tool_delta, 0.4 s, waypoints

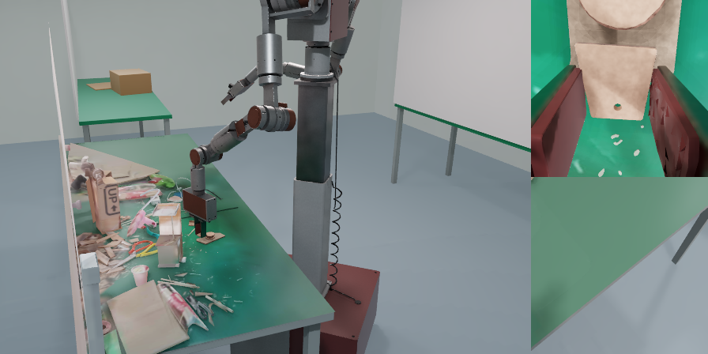R -206 525 2643, -69 68 26, 35 -1 94, 84. L -243 830 1669, 0 100 -1, 69 -1 -73, 26. Base. Camera 871, 0 34 94, 100 0 0

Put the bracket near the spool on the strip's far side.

R500500500500500500500 L500500517500500500494 B500500500
